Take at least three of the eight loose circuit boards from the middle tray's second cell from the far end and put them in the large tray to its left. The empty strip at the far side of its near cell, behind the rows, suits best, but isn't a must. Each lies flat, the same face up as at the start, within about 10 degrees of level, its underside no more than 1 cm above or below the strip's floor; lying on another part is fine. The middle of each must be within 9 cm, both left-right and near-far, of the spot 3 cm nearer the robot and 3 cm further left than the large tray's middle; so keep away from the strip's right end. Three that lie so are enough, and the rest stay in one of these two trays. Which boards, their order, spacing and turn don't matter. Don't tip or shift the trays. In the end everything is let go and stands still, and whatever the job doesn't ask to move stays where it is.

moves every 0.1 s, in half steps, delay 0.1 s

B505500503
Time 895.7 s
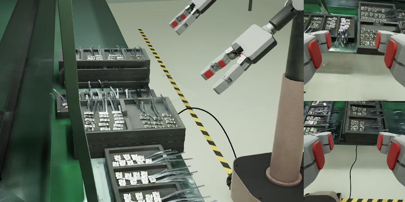C525 R530649817428568486480500598105e662583848 L553643610427566483477499597105e688581637 E500550

R496498501 L501500506 B510501508
R496498501 L499502506 B515501512
R496498501 L499502504 B518502513
R496498501 B519502515
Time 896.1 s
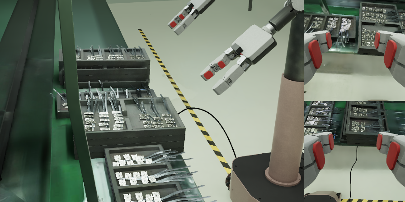C525 R527649815428568485479500598106e659583847 L552643608427566483476499597104e687581637 E500550

R496498501 B519502515
R496498501 L500500502500500500505 B519502516
L500500500 B519502516
B519503516
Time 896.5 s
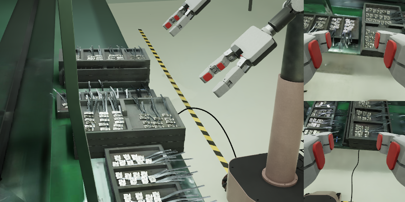C525 R520649809429568483476499597106e651583845 L551643603428566481473499596106e686581635 E500550

B519503516
B519503516
B519503516
B518502516
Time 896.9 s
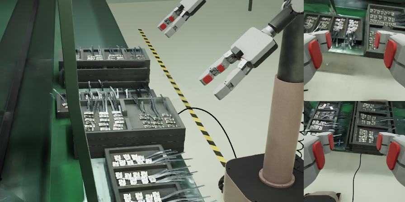C525 R514649802429568481473499596106e643583842 L551643597428566478470499595106e684581634 E500550

B518502515
B518502515
B519502516
B519503516
